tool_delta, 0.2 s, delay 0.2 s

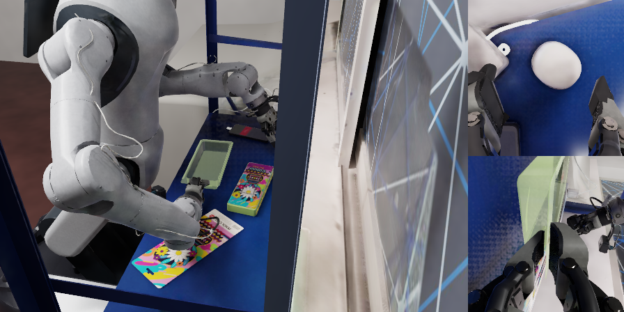R -98 752 995, 12 21 97, 2 -98 21, 4. L 165 742 1239, 55 81 -17, -40 8 -91, 81. Camera 803, 0 55 84, 100 0 0

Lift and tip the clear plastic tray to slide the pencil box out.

R502486501505500500496 L501511515499497500497
